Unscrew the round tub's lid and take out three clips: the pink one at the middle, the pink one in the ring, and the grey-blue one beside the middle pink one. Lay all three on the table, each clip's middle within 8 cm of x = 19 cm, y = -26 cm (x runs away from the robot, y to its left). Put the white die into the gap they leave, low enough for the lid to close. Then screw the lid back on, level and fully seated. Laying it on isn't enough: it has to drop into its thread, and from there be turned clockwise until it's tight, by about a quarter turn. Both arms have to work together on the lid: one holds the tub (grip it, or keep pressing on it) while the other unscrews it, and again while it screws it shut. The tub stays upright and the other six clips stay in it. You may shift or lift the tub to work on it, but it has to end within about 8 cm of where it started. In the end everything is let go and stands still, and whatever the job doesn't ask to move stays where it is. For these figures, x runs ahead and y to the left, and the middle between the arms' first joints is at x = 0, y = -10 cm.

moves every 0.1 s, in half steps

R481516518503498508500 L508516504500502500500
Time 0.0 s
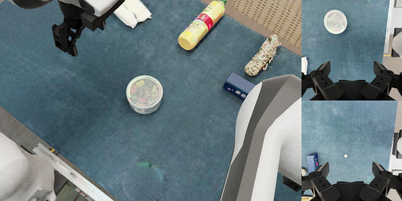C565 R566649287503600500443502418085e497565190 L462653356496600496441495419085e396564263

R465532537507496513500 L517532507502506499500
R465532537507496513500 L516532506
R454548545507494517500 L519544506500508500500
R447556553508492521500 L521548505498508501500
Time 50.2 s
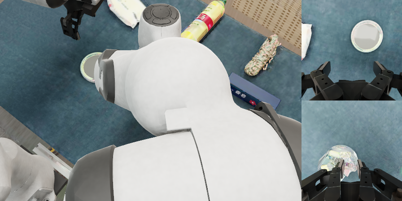C565 R502706345498600496515497401026e509568258 L449695397500600500458500409085e420559310

R562478387487494502490
R561484390488494504490
R559484394488494504490
R558482395488494504490
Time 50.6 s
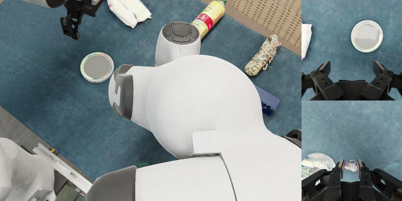C565 R510707331497599490517491402026e513564252 L449695397500600500458500409085e420559310

R555480394488494504490
R553478396489494505490
R553478396489494505490
R555478394489494505490
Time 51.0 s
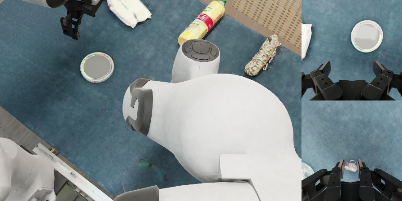C565 R517708318494599485519486403026e516562247 L449695397500600500458500409085e420559310

R554480397488494504490
R554480397488492504490
R553482396489492505490
R552482397489494505490
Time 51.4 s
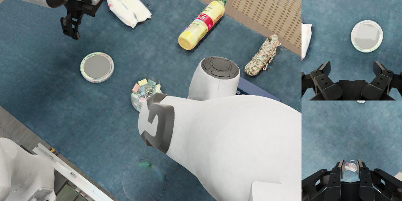C565 R524709305493597478521480404026e519560241 L449695397500600500458500409085e420559310

R552484397489494505490
R552486397489494505490
R548488399491494504490
R544500410491494504490
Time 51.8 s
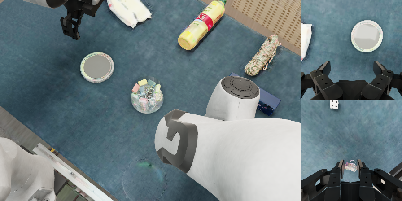C565 R532711291491596473523475406026e522559237 L449695397500600500458500409085e420559310

R536510423493494505490
R529516437493494505490
R524514454497494502490
R518518467
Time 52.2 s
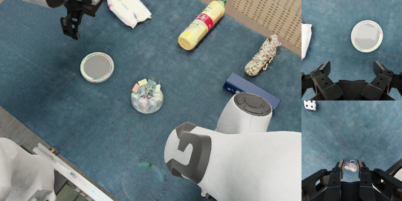C565 R535714283489595470525473407026e524559236 L449695397500600500458500409085e420559310

R517522478
R514524482
R514524485
R512522486
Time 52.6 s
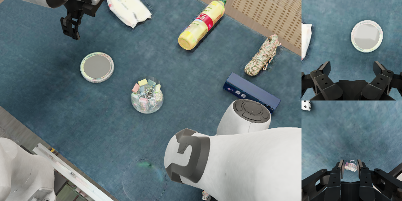C565 R536717282491595470526473407026e524560239 L449695397500600500458500409085e420559310

R509522489
R507520490
R506516491
R504510492
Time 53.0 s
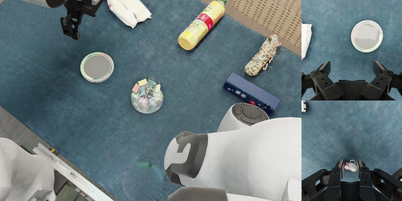C565 R537720281491595470526473407026e523561243 L449695397500600500458500409085e420559310

R504504495
R502500496
hold
hold
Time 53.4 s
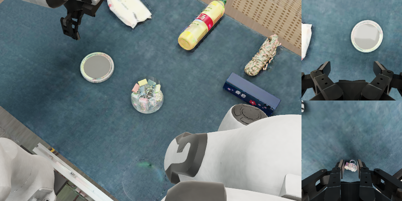C565 R537721280491595469526473407026e523561244 L449695397500600500458500409085e420559310

R502498499500500503540
R502498499500500503540
R499498498498500501540
R497498500498500501534
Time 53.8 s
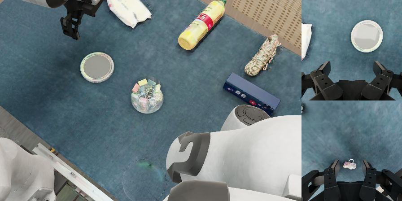C565 R538721280491595469526473407053e524561244 L449695397500600500458500409085e420559310

R496498501498500501522
R497498502500500500509
hold
hold
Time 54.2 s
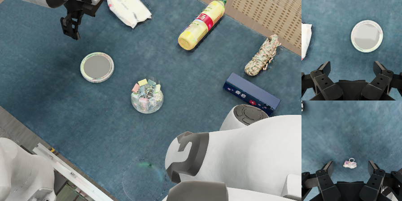C565 R537721280490595469526473407068e523561243 L449695397500600500458500409085e420559310

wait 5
R504464509
R506430518502500499500
R493404542514496495500
R480388561529492492500
